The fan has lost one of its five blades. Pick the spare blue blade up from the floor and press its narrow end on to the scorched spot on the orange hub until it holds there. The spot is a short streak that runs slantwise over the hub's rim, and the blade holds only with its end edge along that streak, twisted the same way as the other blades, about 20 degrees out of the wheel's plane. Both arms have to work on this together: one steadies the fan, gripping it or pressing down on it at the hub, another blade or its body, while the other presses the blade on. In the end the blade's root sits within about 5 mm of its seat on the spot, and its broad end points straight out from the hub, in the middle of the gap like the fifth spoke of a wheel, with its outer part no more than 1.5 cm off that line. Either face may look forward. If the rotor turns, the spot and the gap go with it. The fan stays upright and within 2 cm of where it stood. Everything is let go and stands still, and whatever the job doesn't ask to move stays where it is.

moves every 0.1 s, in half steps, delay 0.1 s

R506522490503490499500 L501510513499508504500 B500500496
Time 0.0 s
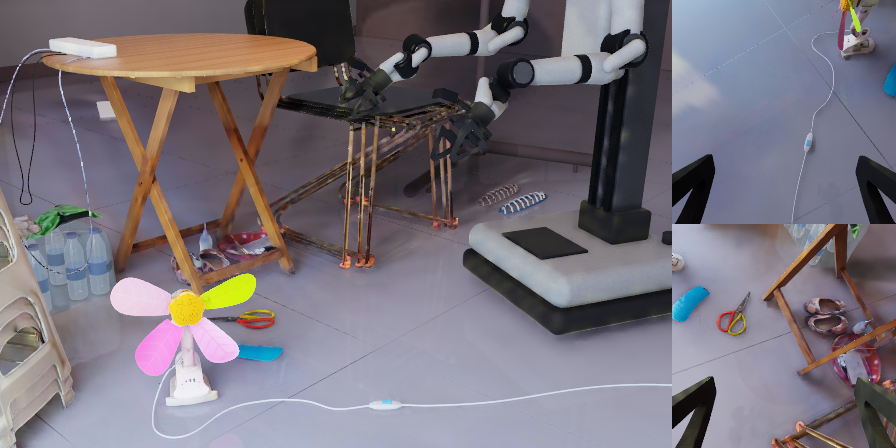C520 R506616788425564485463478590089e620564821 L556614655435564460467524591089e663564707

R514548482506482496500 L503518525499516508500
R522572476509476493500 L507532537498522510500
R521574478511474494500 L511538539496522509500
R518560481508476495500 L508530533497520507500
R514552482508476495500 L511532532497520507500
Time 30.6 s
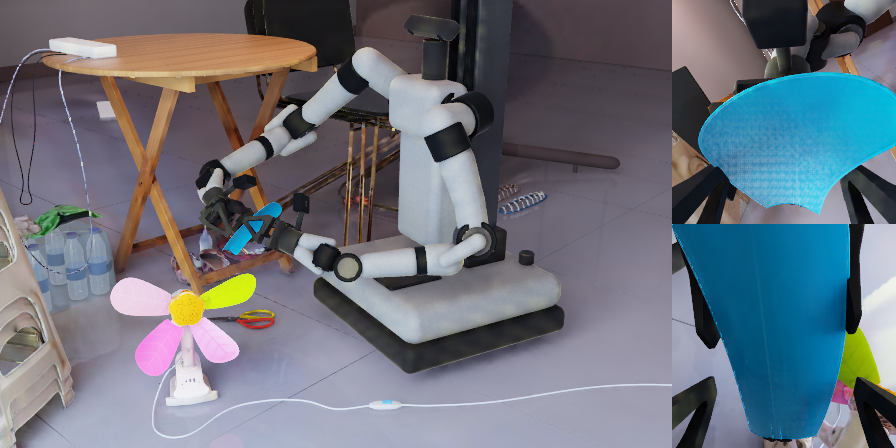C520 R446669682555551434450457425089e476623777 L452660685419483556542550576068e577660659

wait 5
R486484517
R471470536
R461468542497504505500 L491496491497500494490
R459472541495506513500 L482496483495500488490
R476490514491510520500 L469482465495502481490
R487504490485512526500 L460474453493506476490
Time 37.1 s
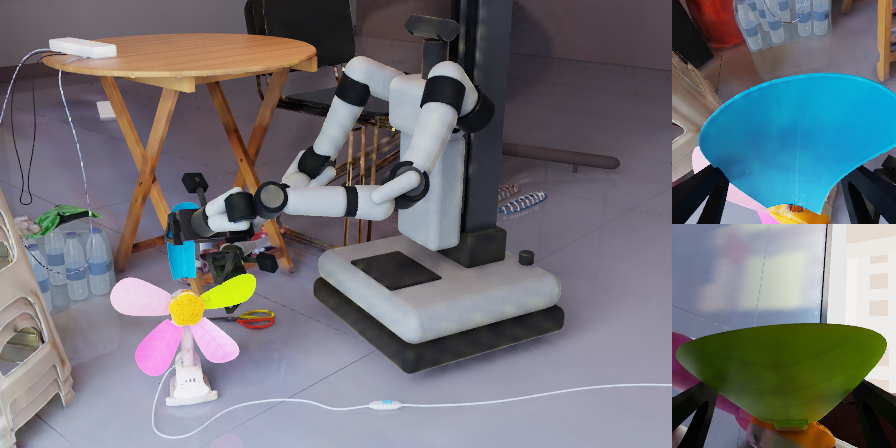C520 R440690643499535406482408465086e487645753 L418654645437552558574517565068e537624642

R501496498498500499492
R502494497498500499492
R502494497500500500492
R502496497500500500492
R501496498500500500495
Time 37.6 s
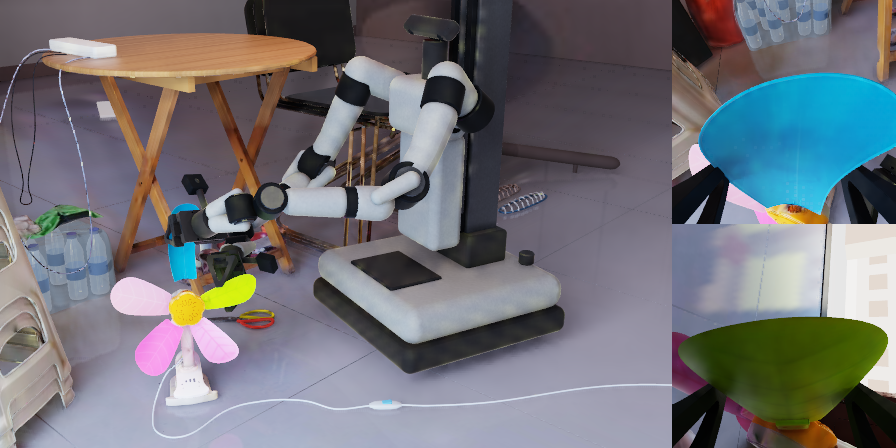C520 R440690644499535406482408466075e487644753 L418655645438552558574516565068e537624642

R501496498500500500495
R501496498500500500506
R501496498
hold
hold
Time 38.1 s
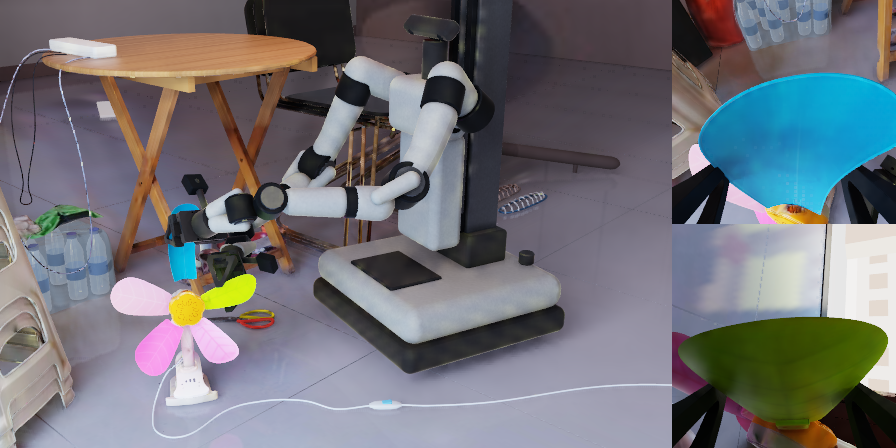C520 R440690643499535406482408465075e487645753 L418655645438552558574516565068e537624642

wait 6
L503502499499504502490
L505504498499508502490
L504506497499506502490
L501504498
L498498499500498504490
L499502497500494504490
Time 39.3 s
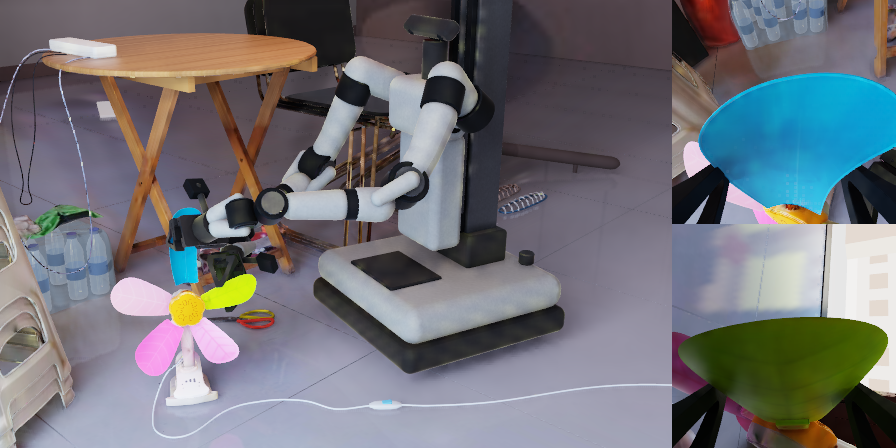C520 R440690643499535406482408465075e487645753 L419657645439552559575517564068e537625642

L501502498499494502490
L501502494500494500490
L502502497500502500490
L503502499501510498490
L502502497499514497490
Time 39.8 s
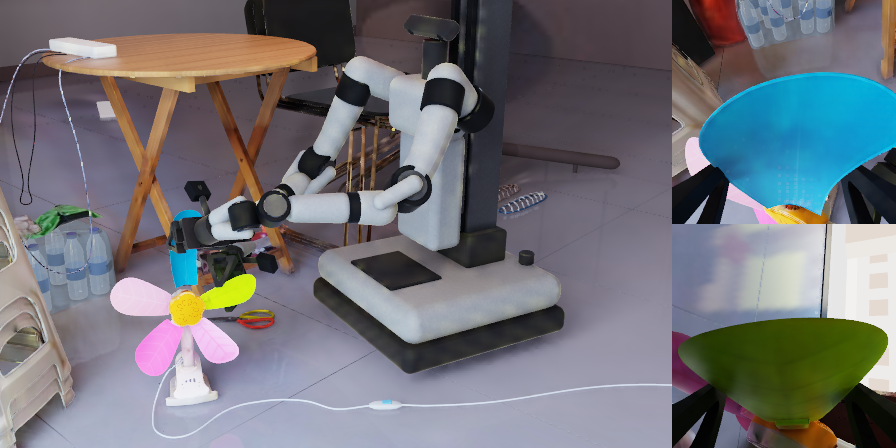C520 R440690643498535406482408465075e487645753 L419659644437551558574517566068e537626643

L502500501497518496490
L502498501498512499490
hold
L500496500498496503490
L499498497498490503490
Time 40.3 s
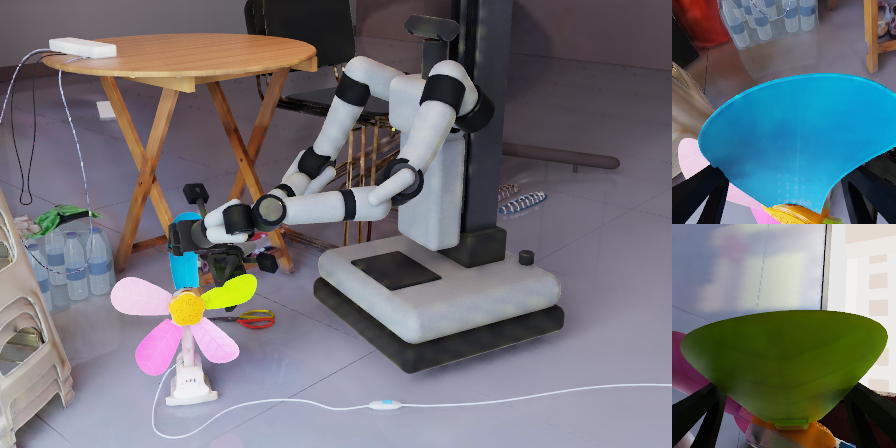C520 R440690643498535406482408466075e487645753 L419660644442552562578516560068e534623644

L501500498499492502490
L502504497
L503506495
L503510495
L503512495
L503514495
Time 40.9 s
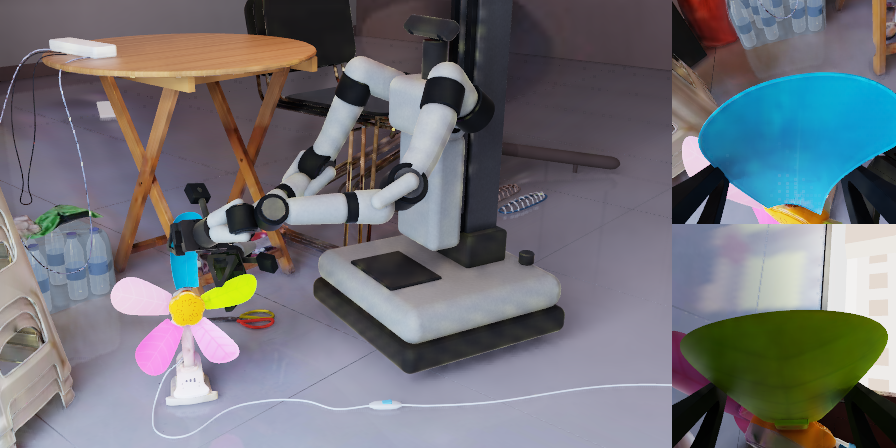C520 R440690643498535406482408466075e487645753 L419660645439552560576517563068e536625643

L503512495
L504514493
L504514493
L506512494
L506512494
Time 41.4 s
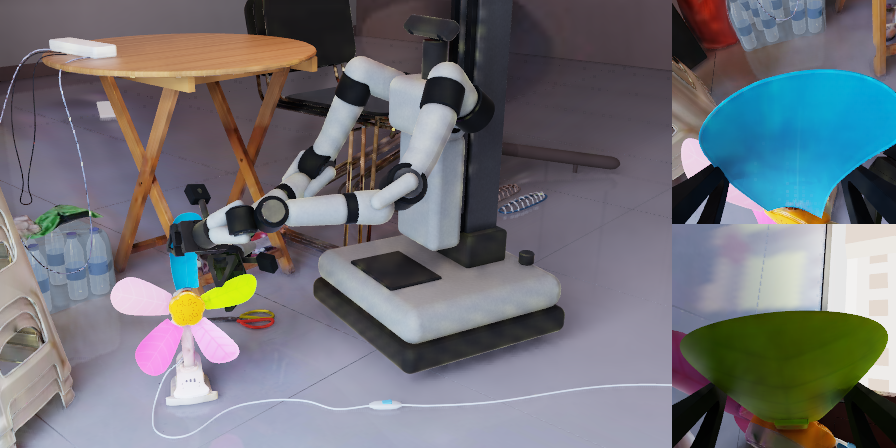C520 R440690643498535406482408465075e487645753 L419660645439551561576517562068e536625644

L504510493
L505510496
L505508496
L505506496
L503506495
L502506497
L502506497
L502506497
L504506497
L502506497
L502504497
L504506497
L504506497
L503508495
L504510493
L506514494
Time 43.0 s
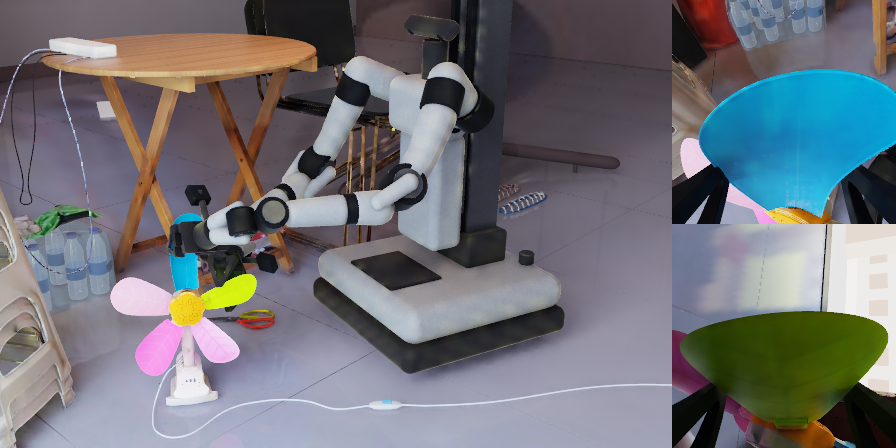C520 R440690643498535406482408465075e487645753 L419660645439551561576518562068e536626644

L506514494
L506514494
L506514494
L506514494
L506514494
L506514494
L506514494
L506514494
L506514494
L506514494
L506514494
L506514494
L506514494
L506514494
L506514494
L506514494
L505510496
L502506497
L501502498
L500498500
R500498500500500500515 L501498498499498497523
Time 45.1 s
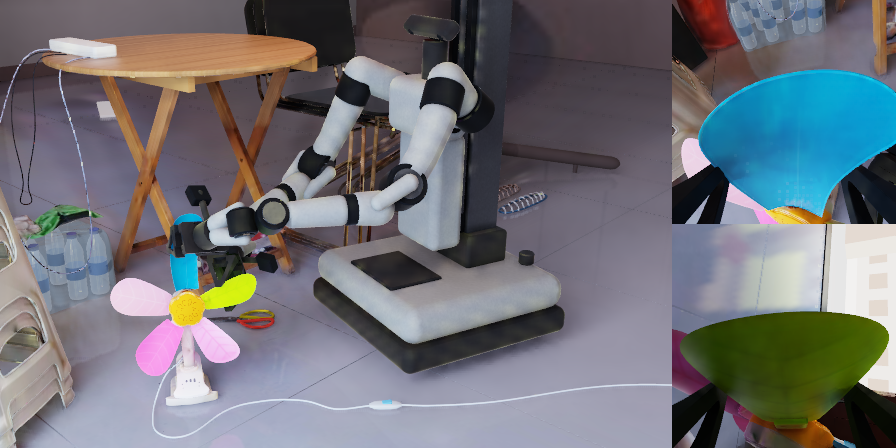C520 R440690643498535406482408466075e487645753 L419660644439551561576518562068e536626644

R498498499500500500515 L500500500501500498523
R500500500501500498510 L501498503500502500521
L492482510501502503505
L489470512499502506500
L489470512499504506500
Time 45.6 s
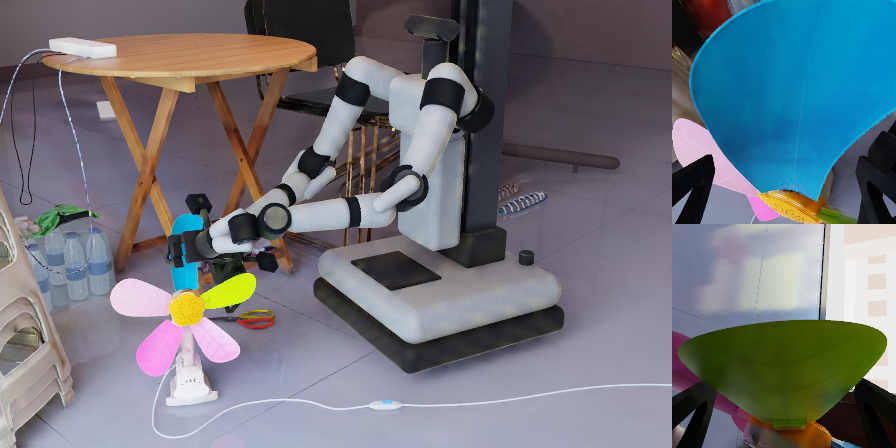C520 R440689643499535406482408466089e487645753 L420664643439553559575515564089e536626644

L493482508
R500496512 L502482497
R499492522 L509476491
R496484548 L528466474
R498490565 L540470461
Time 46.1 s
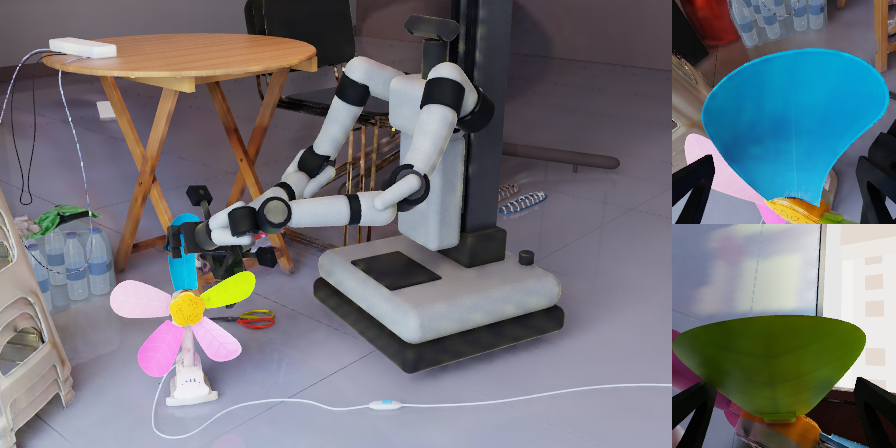C520 R440686645499533406482407467089e487645756 L421659642438551560576518563089e537626642

R499500552 L529482468
R496502544 L525490475
R501492539 L526484478
R498490540 L526478473
R496498539 L524482474
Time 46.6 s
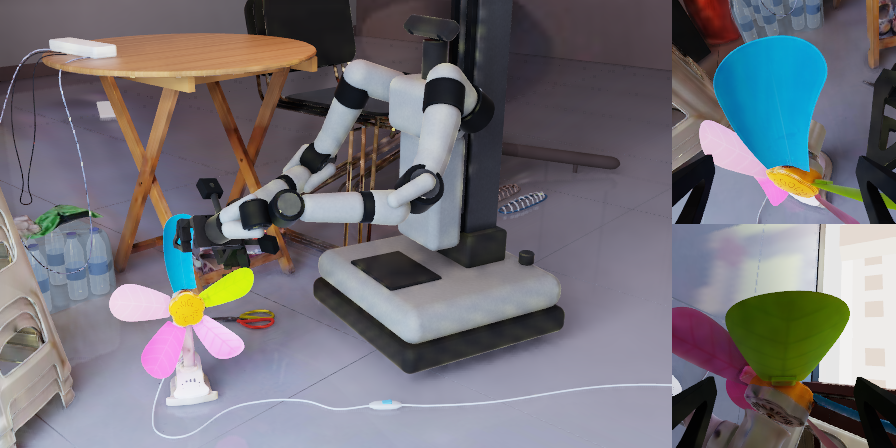C520 R440683656499534406482407467089e488645768 L427654636439552560576518562089e544625638

R498502524 L514492487
R499500518 L512492491
R499498518 L512490491
R497498521 L512490486
R497500521 L511490488
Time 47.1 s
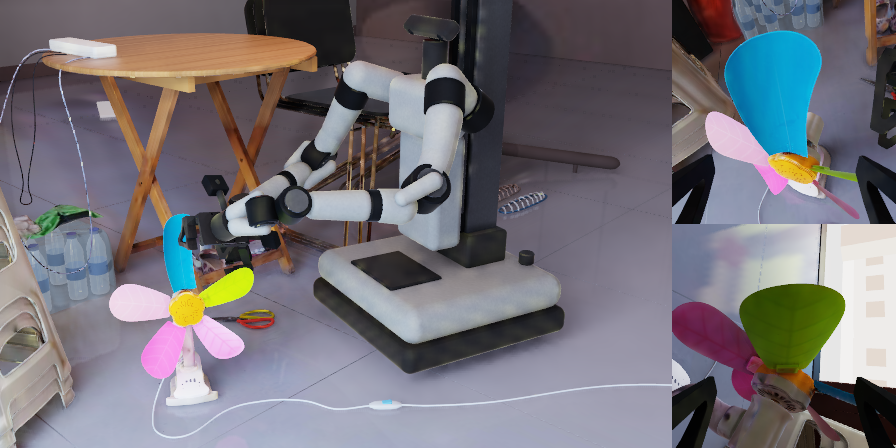C520 R441682660499534406482408467089e488645773 L431652633439552559576518562089e547624635

R498498520 L512490491
R499496518 L513488489
R497498514 L510492490
R497502510 L506496494
R496502507
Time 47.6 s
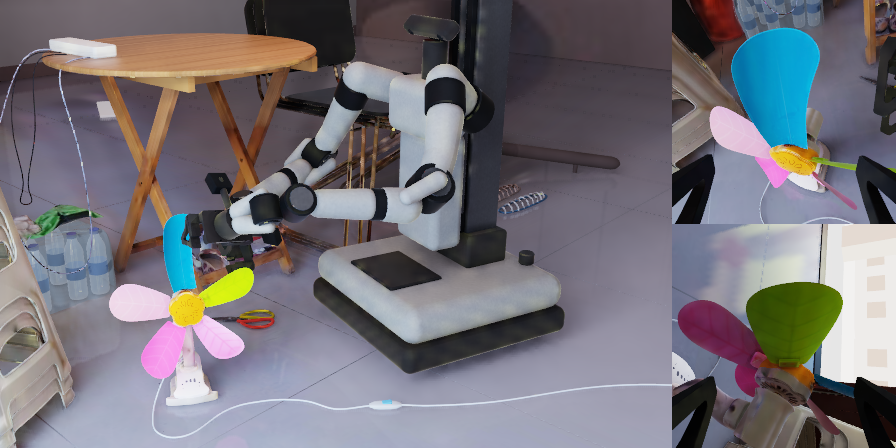C520 R441681663500534406482408466089e488644776 L433650630439552559576518563089e548623634

R495500504
R495500504
R495500504
R497500505
hold
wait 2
